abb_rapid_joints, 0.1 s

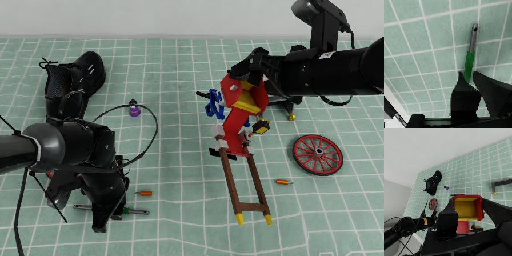R joints 22 88 -74 39 30 -1, 400 -57 232, 58 56 -59, 18 -79 -58, 72. L joints -22 100 -52 -2 44 -105, 269 194 13, -2 -3 -100, 100 -8 -1, 24. Camera 12 52 577, 63 -1 -77, -1 -100 1
T_ROB_R: MoveAbsJ [21.5,88.0,-73.7,39.2,30.2,-1.2], vmax, fine, tool0;
T_ROB_R: g_MoveTo 72.1;
T_ROB_L: MoveAbsJ [-21.5,99.9,-51.9,-2.4,44.0,-105.0], vmax, fine, tool0;
T_ROB_L: g_MoveTo 24.3;

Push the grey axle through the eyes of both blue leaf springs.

T_ROB_R: g_MoveTo 31.8;
T_ROB_L: MoveAbsJ [-15.7,96.5,-54.2,-6.7,52.8,-95.4], vmax, fine, tool0;
